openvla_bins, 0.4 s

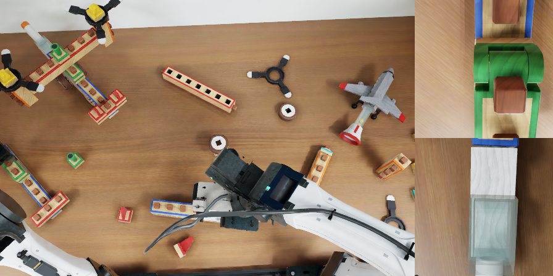R 49 152 748, -24 33 91, 10 -93 37, 55. L -502 69 844, -1 34 94, 69 -68 26, 55. Camera 893, -1 -36 -93

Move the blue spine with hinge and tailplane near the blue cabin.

128 128 128 128 128 128 148 129 138 154 128 127 127 149
